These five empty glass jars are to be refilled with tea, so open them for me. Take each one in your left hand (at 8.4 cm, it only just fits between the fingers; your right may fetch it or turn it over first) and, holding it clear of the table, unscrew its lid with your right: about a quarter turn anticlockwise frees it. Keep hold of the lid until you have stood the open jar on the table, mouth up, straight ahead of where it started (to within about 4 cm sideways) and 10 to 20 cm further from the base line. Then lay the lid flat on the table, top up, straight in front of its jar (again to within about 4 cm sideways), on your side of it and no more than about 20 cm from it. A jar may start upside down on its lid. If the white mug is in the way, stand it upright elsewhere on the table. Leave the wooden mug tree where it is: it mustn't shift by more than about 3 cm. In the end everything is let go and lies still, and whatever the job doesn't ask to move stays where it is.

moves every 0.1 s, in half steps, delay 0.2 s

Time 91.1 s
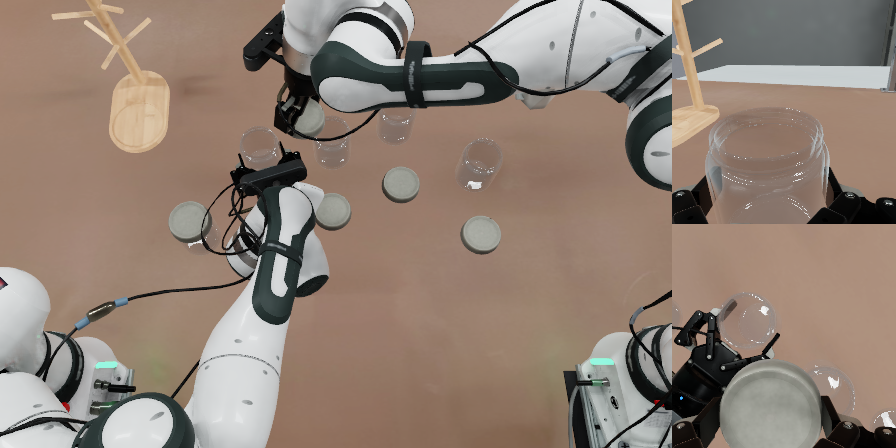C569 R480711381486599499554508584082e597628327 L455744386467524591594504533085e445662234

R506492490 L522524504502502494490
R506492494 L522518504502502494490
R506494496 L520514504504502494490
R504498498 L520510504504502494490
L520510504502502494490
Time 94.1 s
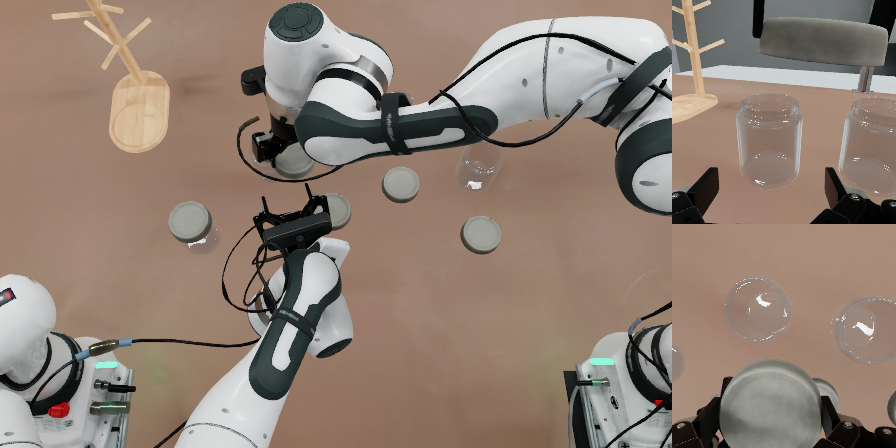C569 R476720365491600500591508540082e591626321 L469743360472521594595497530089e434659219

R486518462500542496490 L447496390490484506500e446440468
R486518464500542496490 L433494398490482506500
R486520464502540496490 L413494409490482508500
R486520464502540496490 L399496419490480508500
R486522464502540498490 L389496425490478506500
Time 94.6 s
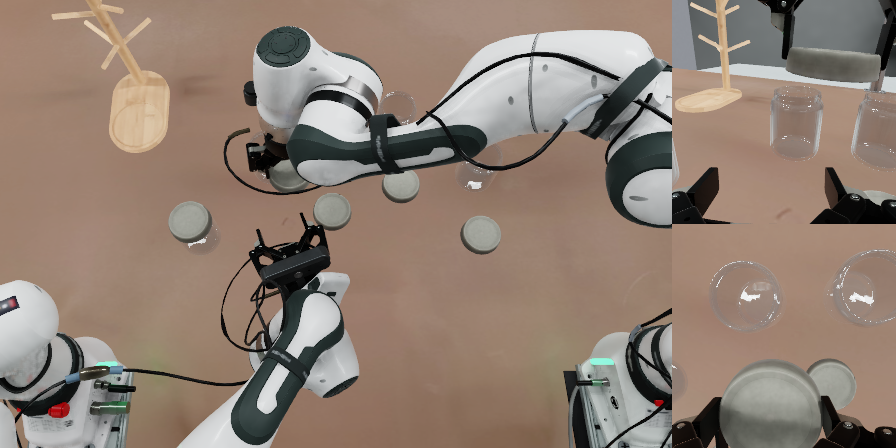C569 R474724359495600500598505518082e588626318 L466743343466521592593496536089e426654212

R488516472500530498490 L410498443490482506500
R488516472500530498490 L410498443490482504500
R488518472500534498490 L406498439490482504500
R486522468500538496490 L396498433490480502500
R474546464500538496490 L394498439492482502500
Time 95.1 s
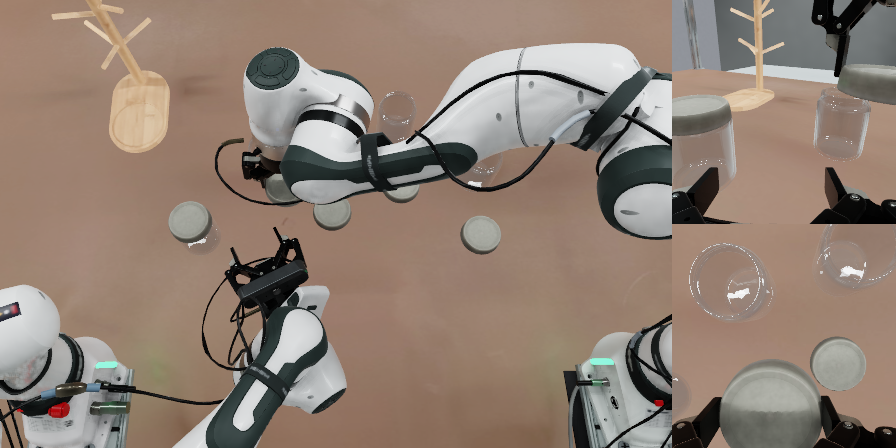C569 R473727354497600501600503499082e585627315 L453742335457521588589497545089e421649209

R464566462500538496490 L398500447492484502500
R458576466500534498490 L410500457492486504500
R450590478500524500490 L428502469492490504500
R444596490500516500490 L444504482492492504500e486468506
R440598498500512500490 L454506488492494504500
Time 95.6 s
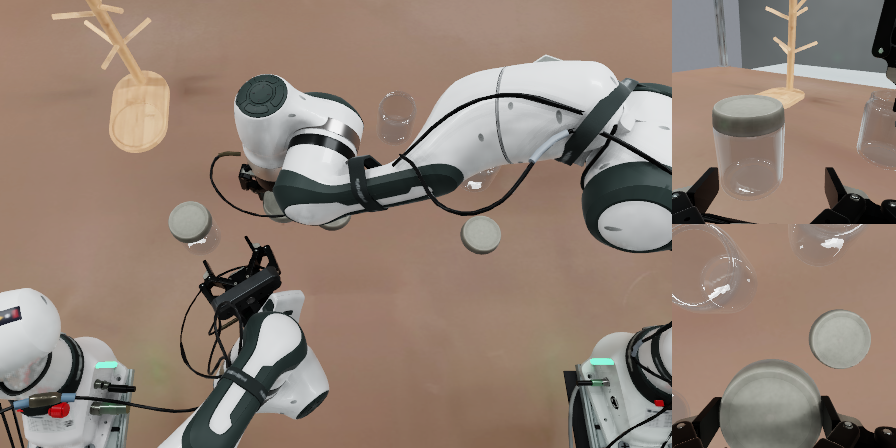C569 R471734348500600501598501479082e581629313 L440742329449522583585497553089e417645208

R448574504502508502490 L464506486492496504500
R450568504502508502490 L472504486492498504500
R454562504504506502490 L478504484492500504500
R458556506504506500490 L480506484492500504500
R462546504506506500490 L482506484492500504500
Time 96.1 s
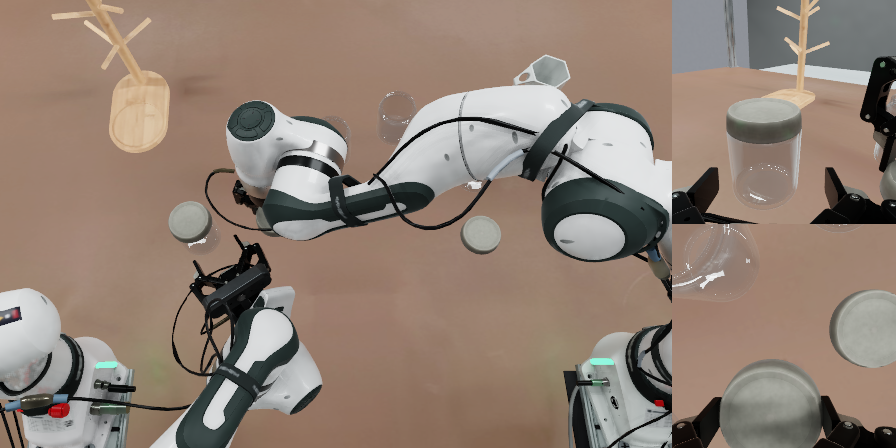C569 R466748346500600499597500475082e575639314 L435742330447522582583497555089e416644208

R468544504506504500490 L482504484492500504500
R474542504506504500490 L482504484492500504500
R478538504506504500490 L486504484492500502500
R478536506506504500490 L492502488494500502500
R480534506506504500490 L498500494
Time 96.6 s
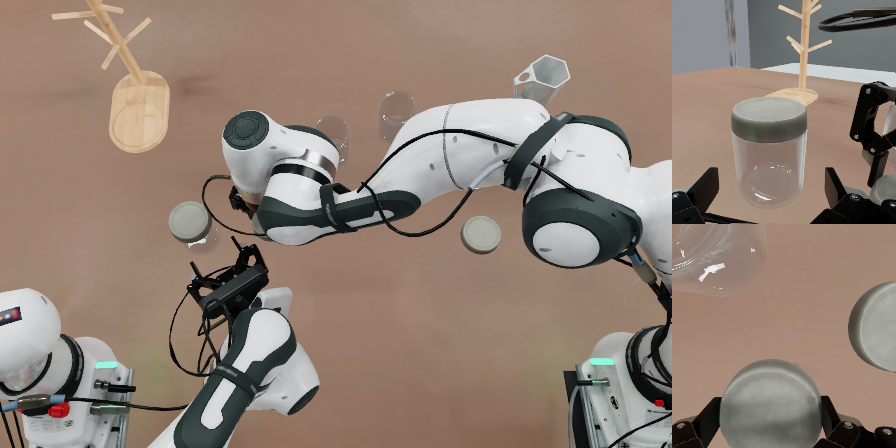C569 R463754346500600498597500475082e572645314 L433743329446523581583498556089e416643208

R480534504506504500490
R480534504508504500490 L504496504
R482532504508504502490 L504494506
R482528504508504500490 L504494508
R484522504508504500490 L504494508
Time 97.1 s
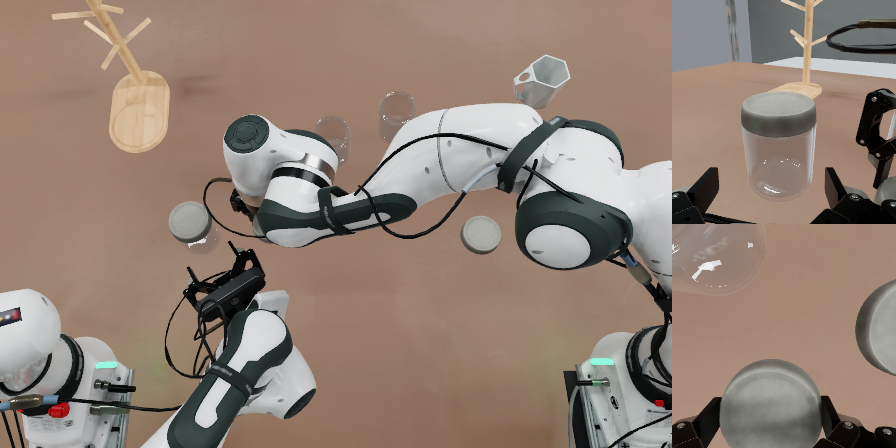C569 R462758346500600498597500474082e571648314 L432744327446525580583500556089e415640209

R484516504506504500490 L504494508
R484514504508504500490 L504494506
R484514504508504500490 L504494506
R484514504506504500490 L504496506
R484514502 L504496506
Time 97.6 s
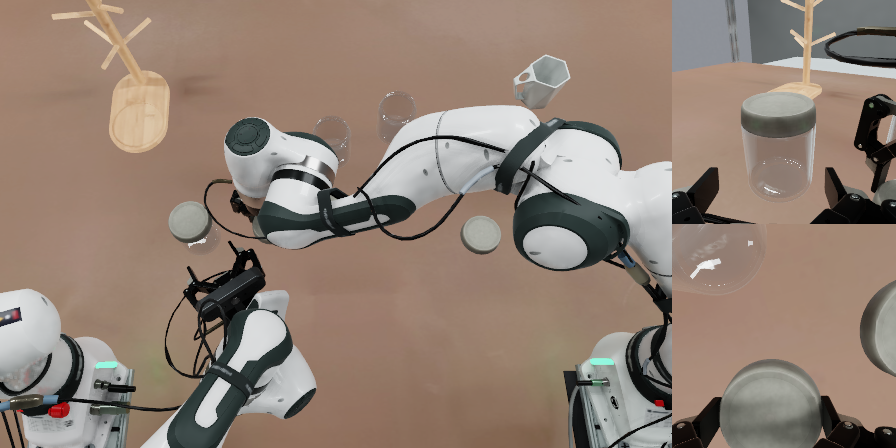C569 R462759346499600498597500474082e570649314 L432744327446525580583500556089e415640209

R488512502 L504496506
R494508502 L504498504
L504498504
L502498504
hold
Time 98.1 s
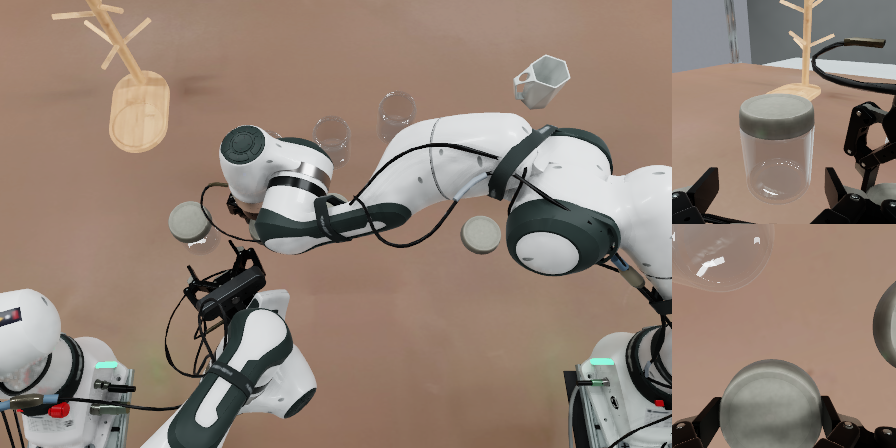C569 R460761346499600501596501473082e569652313 L433743327446525581583500556089e415640209

R504498500
R504498500
R504498500 L504502498
R504498500 L504502498
R504498500 L504502498
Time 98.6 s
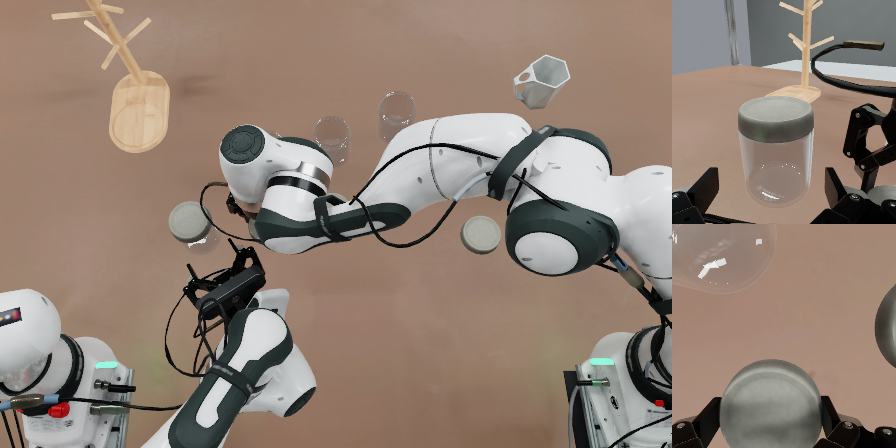C569 R460761347499600501596501472082e569652313 L432743328446524581583500555089e415641209

R504498500
R504498500
R504498500
R504498500
R504498500500498500514
R504498500500498500507
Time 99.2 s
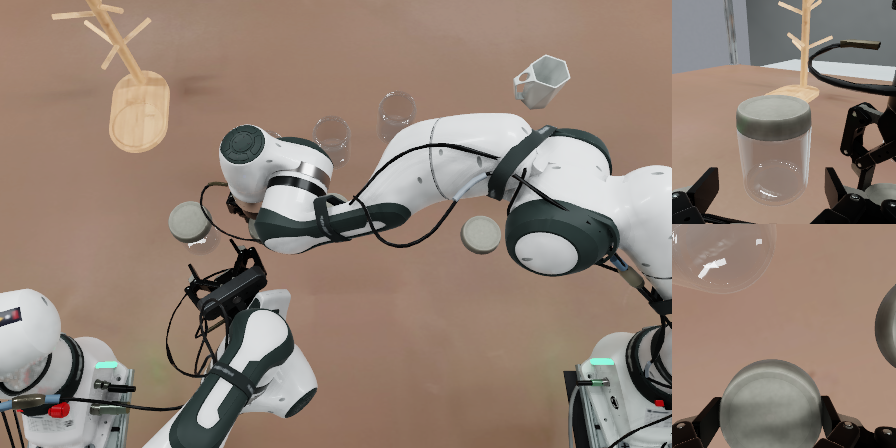C569 R460761347499600501596501472082e569652313 L433743328446524581583500555089e415641209

R504486500500498500507
R504476500
R504462498
R504450494
R504428490
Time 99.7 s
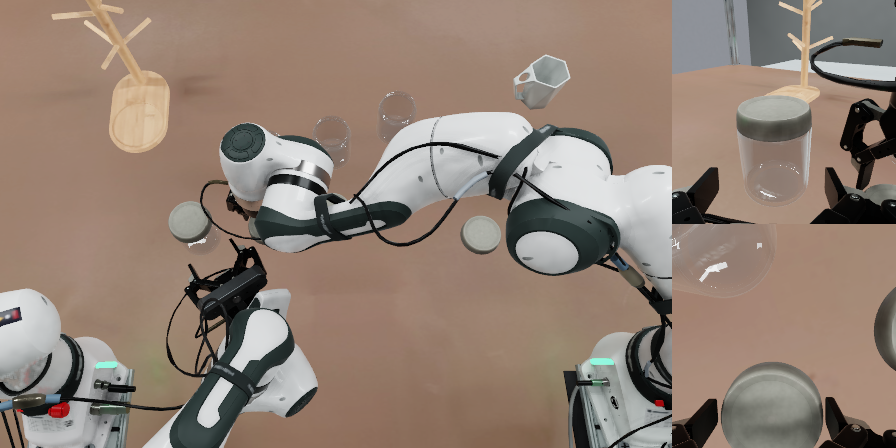C569 R460760348499600501596502472088e569651313 L433743328446524581583500555089e415641209

R506412488
R506422484
R508416480 L494504508
R510414478494498500500 L490506516
R510408478492498500500 L486508526
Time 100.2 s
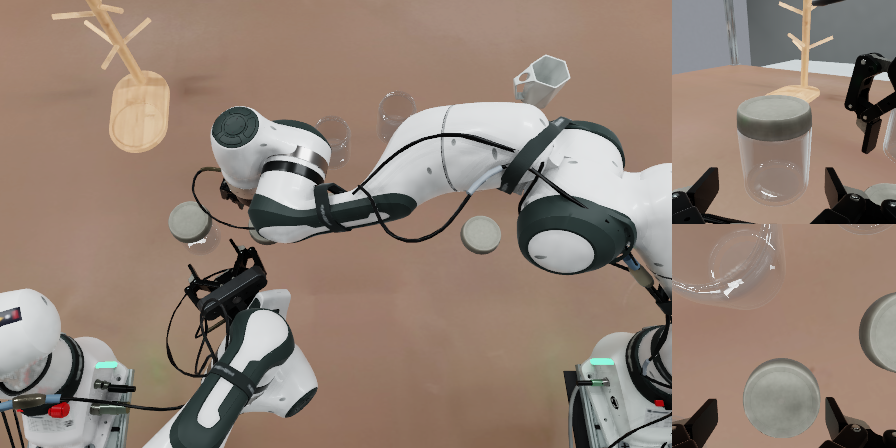C569 R459748349499600504596502472088e571646312 L433743328446524581583500555089e415641209

R510428476492498500500 L488508524
R516424478490500502500 L486512530
R520422480488500506500 L482514534
R526414482486502508500 L478516538
R526428482488500506500 L480512532
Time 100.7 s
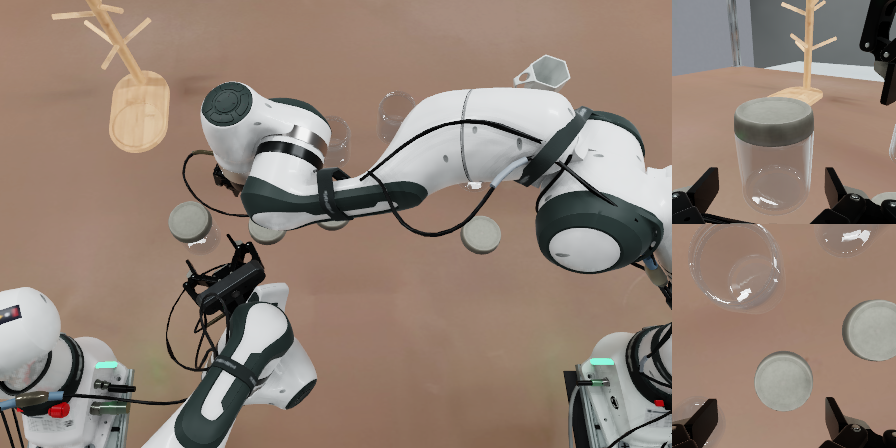C569 R460733350499600504596503471088e573638311 L431744331445523580582500557089e418643209

R536426482486502510500 L478510534
R540424482484504512500 L478510534
R546418484482506516500 L474512536
R538432486486504516500 L478510528
R540430486488504516500 L476510530
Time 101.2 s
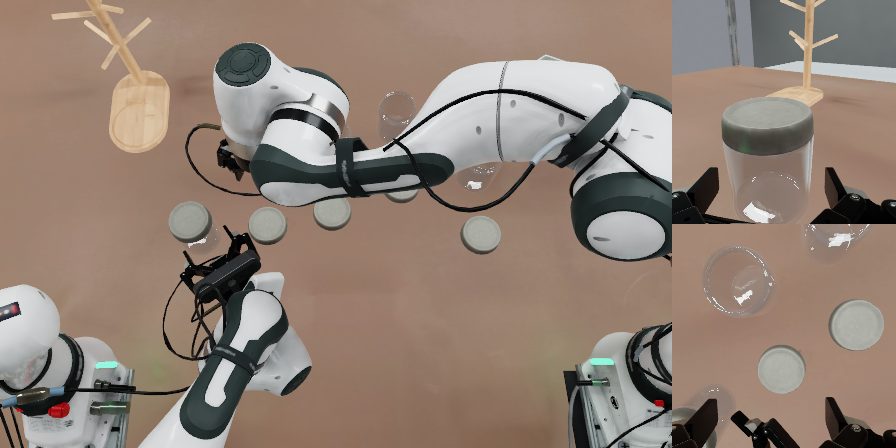C569 R464719351494600499594506467088e580629312 L428746336445523580582500557089e420645210

R540428484488506518500 L476510530
R542420484486506520500 L474512534
R536436486488504518500 L476510528
R540430488488506518500 L476508524
R540428490488506518500 L478508520
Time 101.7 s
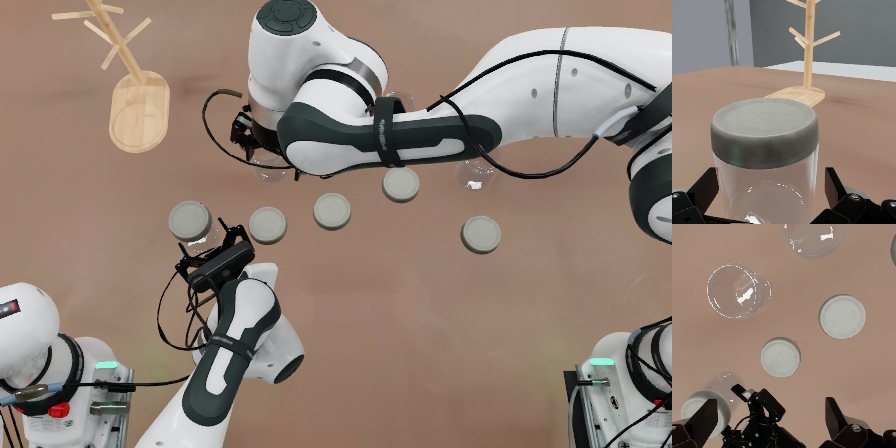C569 R470705352484598493591512461088e591618311 L425747341444523580582500557089e423648211

R536432488488506518500 L480506516498506498500
R534436490490506518500 L484506512498506498500
R530440490490506516500 L486504508
R520460488494504512500 L490502506
R510478486496500510500 L492502504
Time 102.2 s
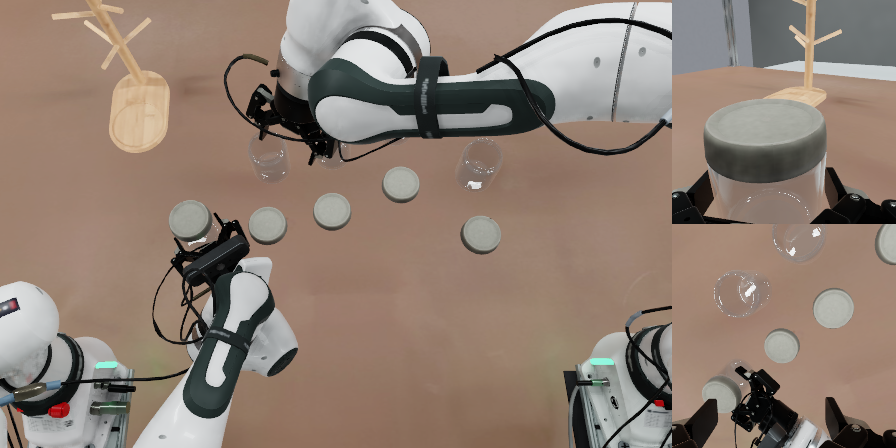C569 R477693354475596488588517456088e600610309 L423748344445523580582501557089e424650212

R500492484496498508500 L494502504498504496460
R496498482496498506500 L494502504498504496460
R494498486496498506500 L492500502498502496460
R494494488498498508500 L494500500500502496460
R480502488498500506500 L498480498500500496460
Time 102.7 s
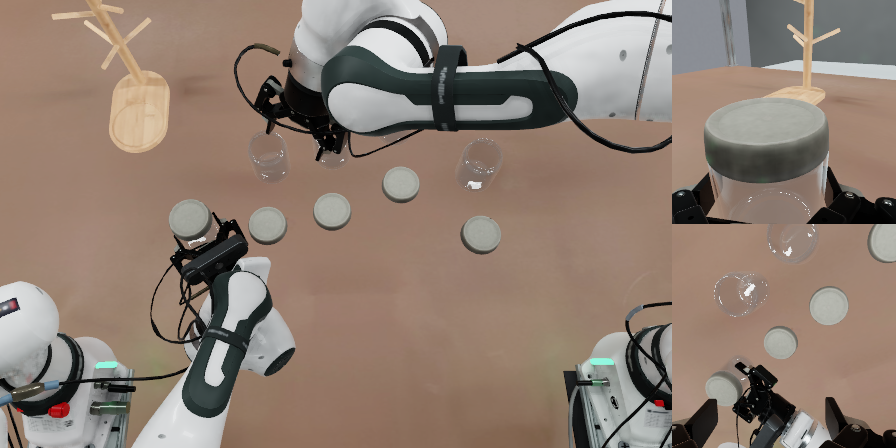C569 R479690353473596487587518454088e603607307 L422748344446523581583502556084e424650212

R470512490 L500462496500500496460
R450526488 L518440492496504506490
R426540487 L532422488490506514490
R426540493 L530434482488504516490
R414548499 L532444478484504520490e472444504
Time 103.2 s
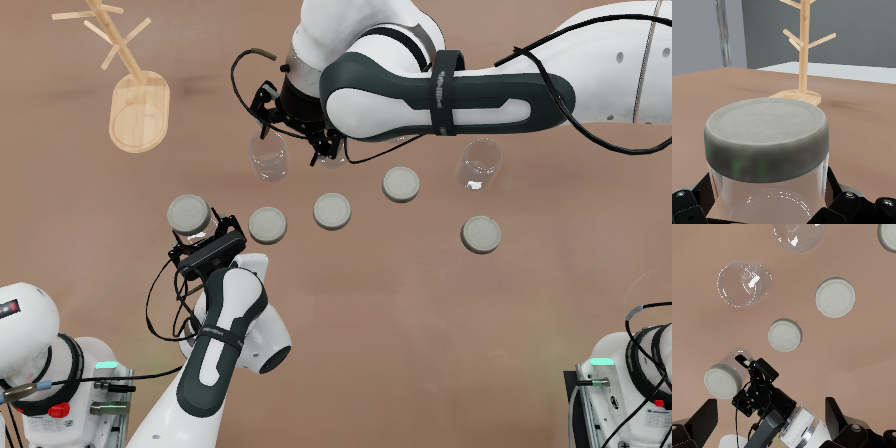C569 R476690351471594486587520455088e602608307 L423745346448523582585501553084e423649211

R408552507 L534456476482504526490e482450510
R404554509 L540458480482504528490
R402564507 L544460482486504528490
R410568505502504498500 L546462482486504526490
R420566505502506498500 L544464484488502522490
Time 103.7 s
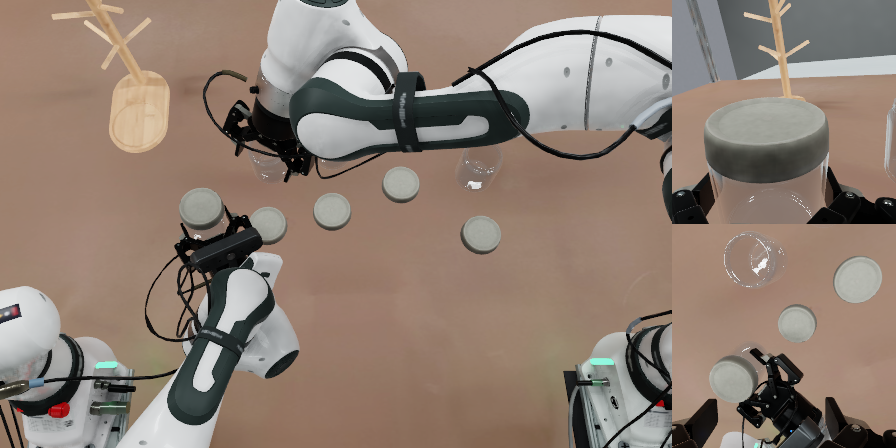C569 R464698347470594484587520456088e594615311 L430737345451524584587517546084e419643211

R438552510504506496500 L532468486492500516490
R450546512504506496500 L524472488494498514490
R458540512504506496500 L518474490496496512490
R464538510504506496500 L516474490496496510490
R468538508506506496500 L514476490496496508490
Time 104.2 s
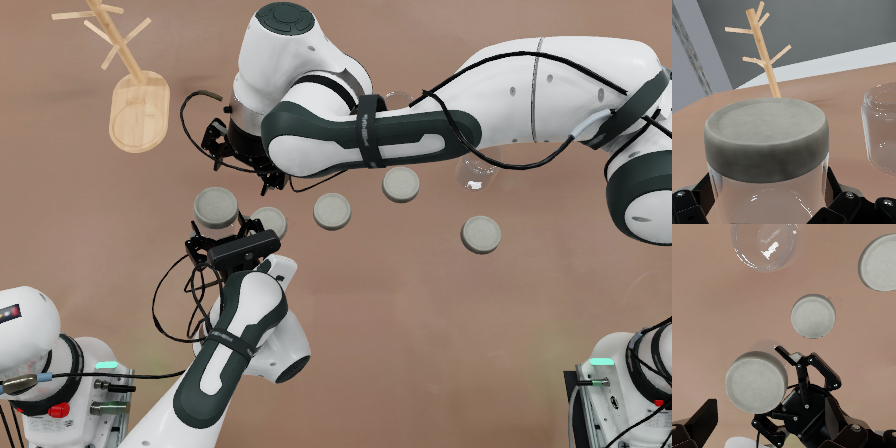C569 R454707345470594483588520456088e586624314 L436735344453523585587528541084e419640212

R472536508506506496500 L514476490496496508490
R474532508506506496500 L512476490496494506490
R476530508506506496500 L510478490498494506490
R476530510506506496500 L510478492498494504490
R476532510506506496500 L508478492498494504490
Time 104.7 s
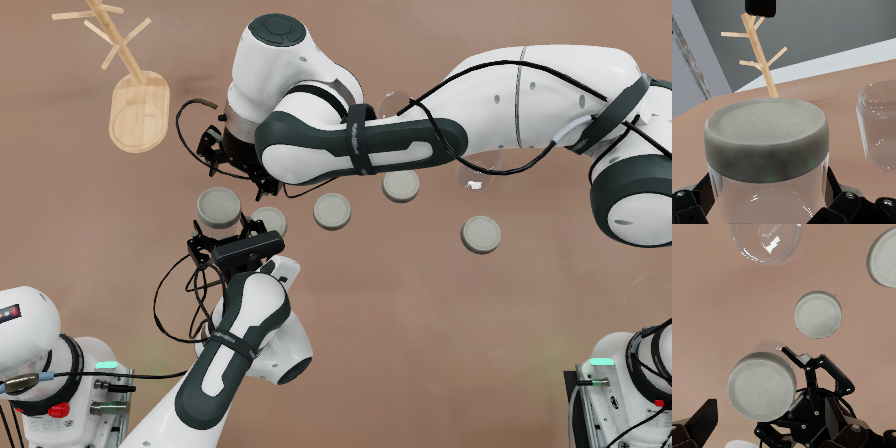C569 R451711345470594483588520456088e583627314 L437734344453523585587531539084e419640212

R478530510506506496500 L508478492498494504490
R480526510506506496500 L506482492498494504490
R482522510506506496500 L504488494
R484518512506506496500 L500496498
R484516512506506496500
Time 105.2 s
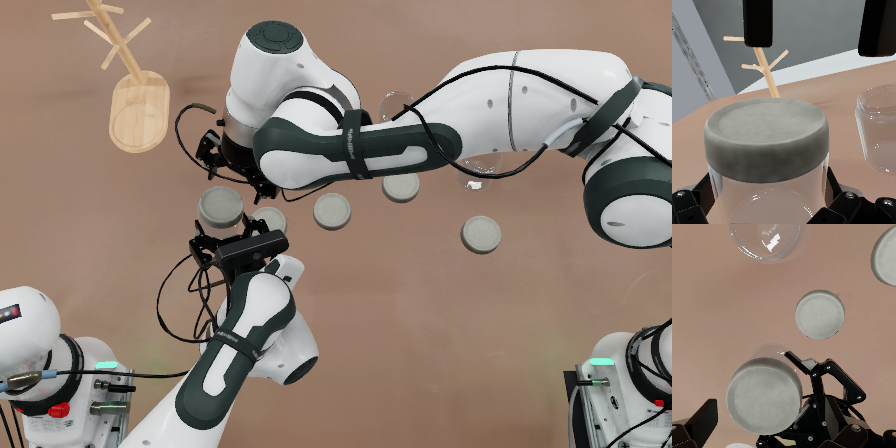C569 R450713344470594483587520456088e582629314 L438732343451523584586532540084e419638213

R484516512506506496500 L496502504
R484514508504504496500 L498502504
R486510504
R494504504
hold
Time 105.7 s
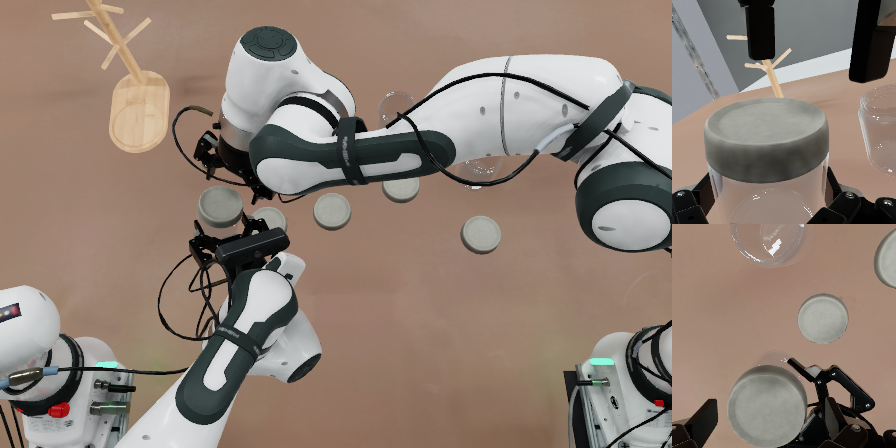C569 R449715345470594486587520455088e581630314 L438731343450523583585533542084e419637214

R506494504
R508494500
R506496498
R506498496
R506498496
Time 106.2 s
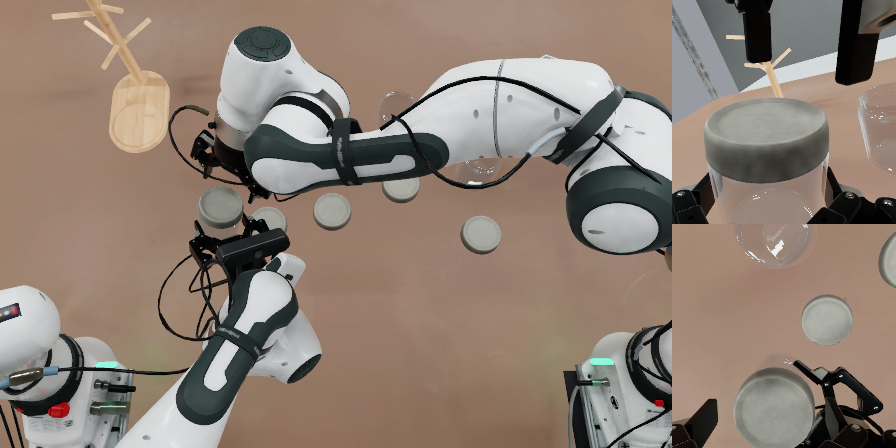C569 R448715346471595486587520454088e579632314 L438732342450523583585533541084e419637214

R504498496
R504498496
R504498496
R504498496
R500512500
R494528504
R488540504
R482552504498498500500
R476556500
R470552498
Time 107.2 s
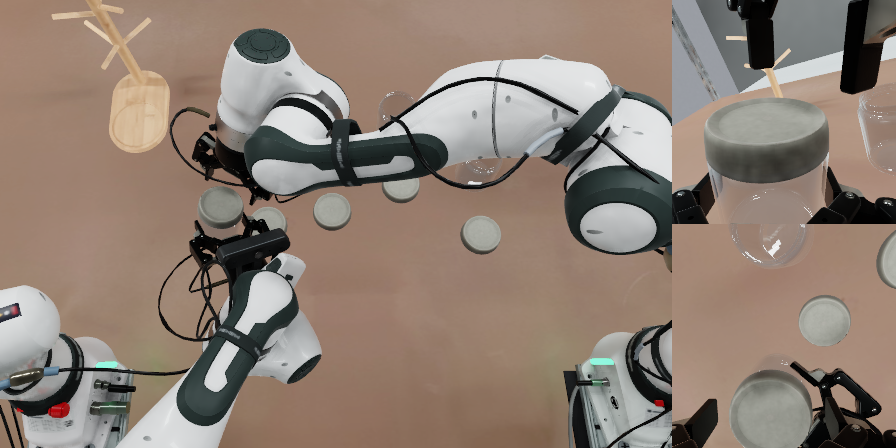C569 R448718346472595485587519454088e579633314 L438732343450523584585533541084e419637214

R470538500
R468524496
R468520488
R470518488
R470514484
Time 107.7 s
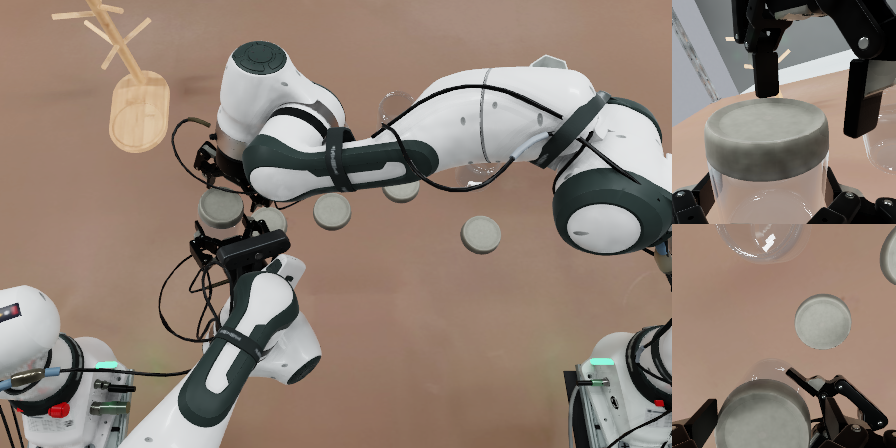C569 R447723345473595484587517454089e577636315 L438732342450522584585534541084e419638214

R472512480
R472510478
R472510474
R472508472 L498496502
R474508470
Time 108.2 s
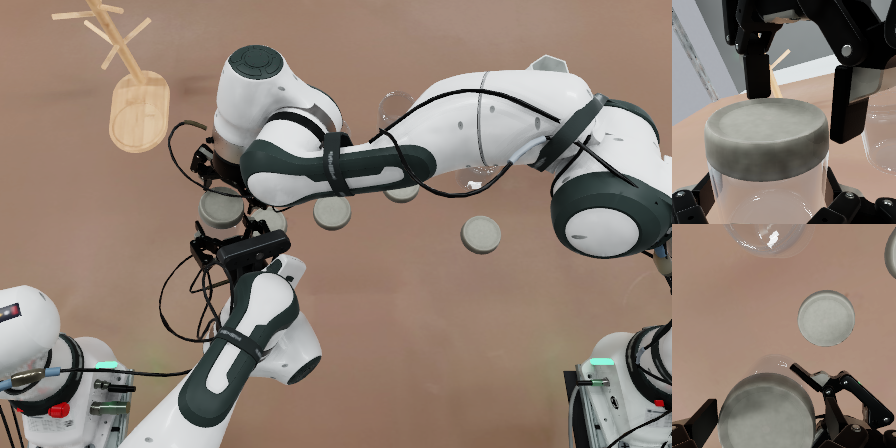C569 R446723344473595485587518455089e576637314 L438732342450522584585533541084e419638214

R476508476
R482510486 L496500498
R484510488 L496502498
R486510492 L496502498
R486512492 L496502498
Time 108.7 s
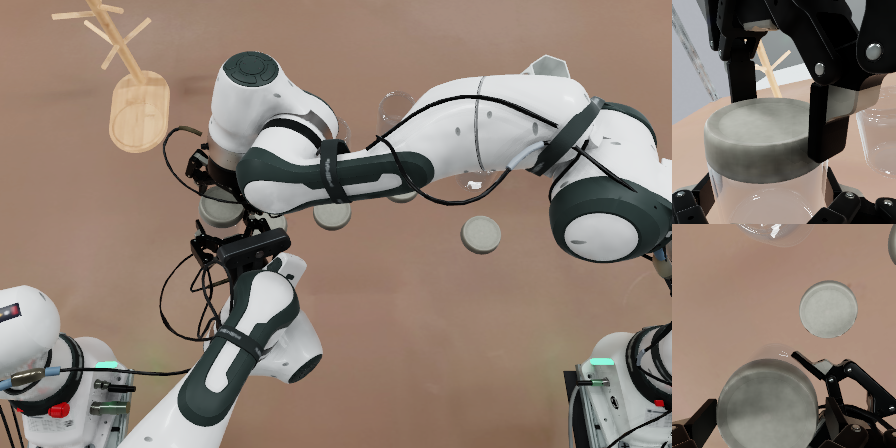C569 R444722341472595485587519455089e576637313 L439731343450522584585532542084e419637214

R488510494 L496502498
R488510498 L494502498
R492506500 L494502498
R494502504 L494502498
R498498506 L496502498
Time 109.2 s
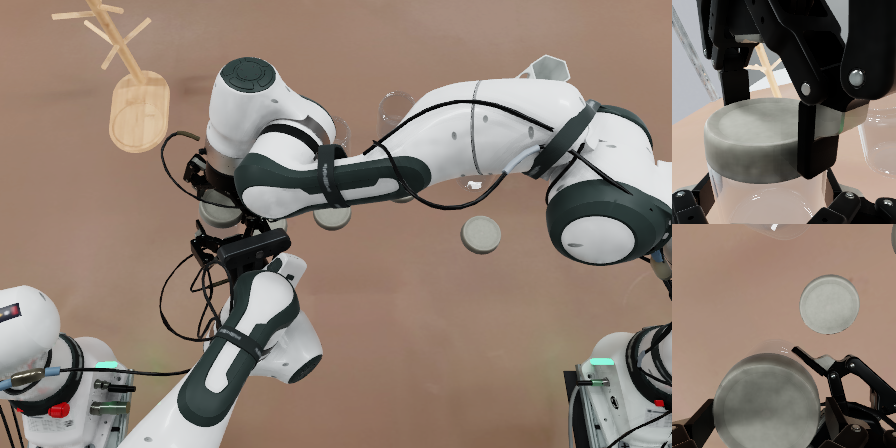C569 R443724339472595485588519455089e575637312 L439731343450523584585532542084e419637214

R500496506
R502496504
R502496502
R500496500
R500496500
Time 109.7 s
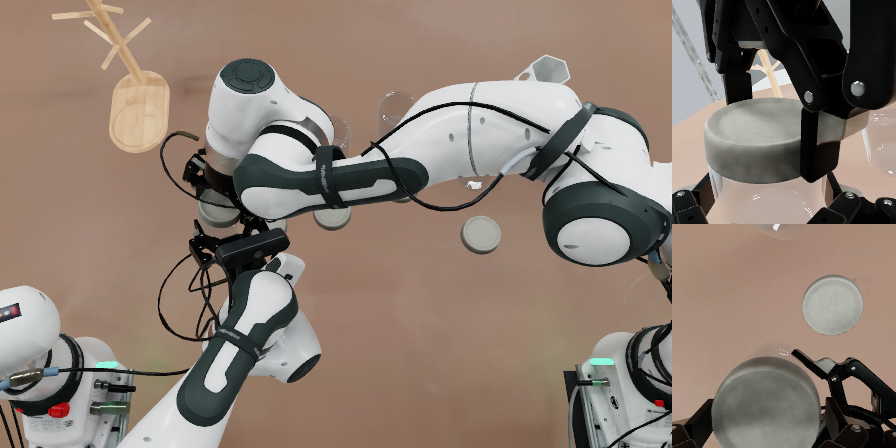C569 R442724340472595485587519455089e574638312 L438731343450522584585533542084e419637214

R500496500
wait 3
R502494500
R502490502
R502492502
R504492500
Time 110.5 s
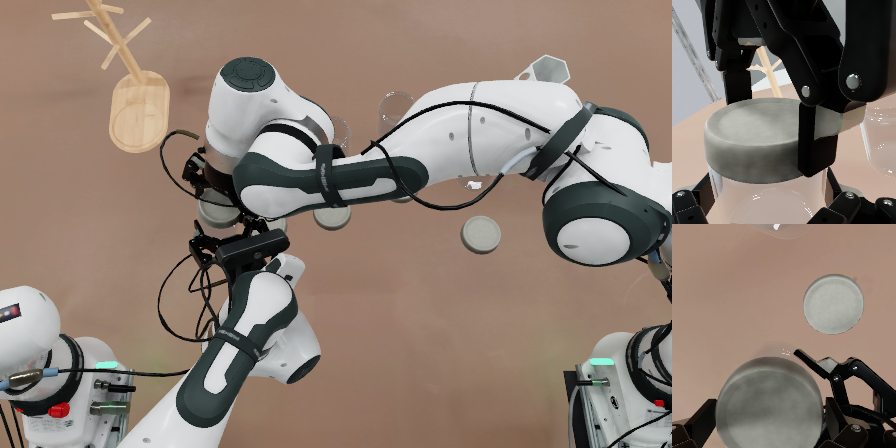C569 R442724340471595485587519454089e574638312 L438731343450522584585533541084e419637213

R504496498
R506496498
R506498498500500498460
R506498498500500498460
R504498498500500498460
